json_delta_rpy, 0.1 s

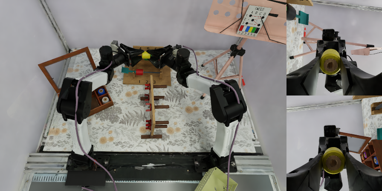R 498 13 238, 69 72 -8, -10 -1 -99, 37. L 498 59 238, 62 -78 -6, 10 0 100, 37. Camera -125 44 896, 50 0 -87, 1 -100 1

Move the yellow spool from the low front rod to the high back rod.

{"right": {"grip": 0.62}, "left": {"position": {"x": -1.0, "y": 1.0, "z": 1.1}, "grip": 0.24}}
